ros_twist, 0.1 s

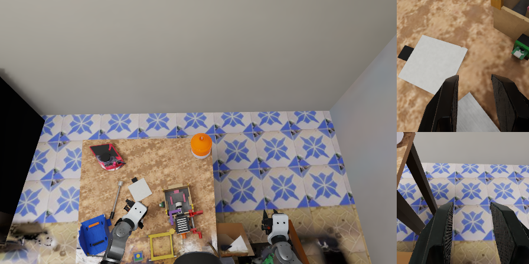R 235 -257 163, 88 1 -48, 1 -100 1, 29. L 290 201 64, 69 -33 -64, -57 -79 -21, 25. Camera 73 13 1146, 44 -3 -90, -3 -100 2

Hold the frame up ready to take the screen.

right_twist: {linear: {x: 0.000, y: 0.000, z: 0.000}, angular: {x: 0.00, y: 0.00, z: 0.00}}
right_gripper: {position: 0.028}
left_twist: {linear: {x: -0.125, y: -0.064, z: -0.031}, angular: {x: 0.23, y: 0.50, z: -1.07}}
left_gripper: {position: 0.025}
